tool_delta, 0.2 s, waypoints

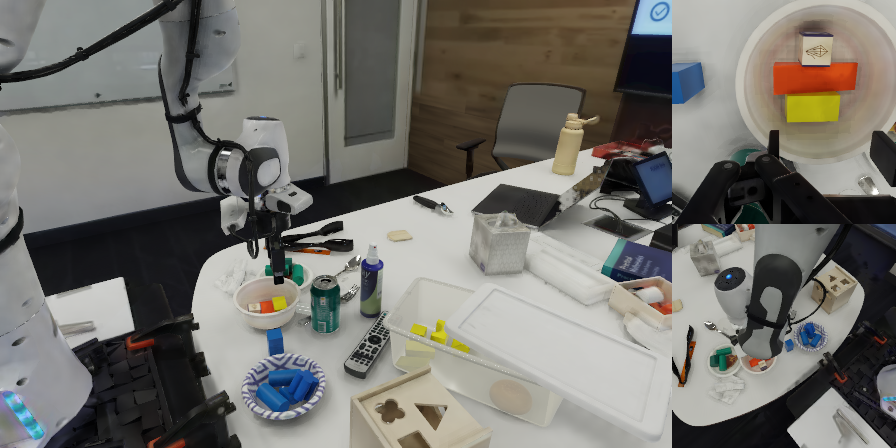R -137 511 803, 0 100 -2, -25 2 97, 69. Camera 628, 0 44 90, 100 1 0

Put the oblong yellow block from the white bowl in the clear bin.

R496504551499499500501
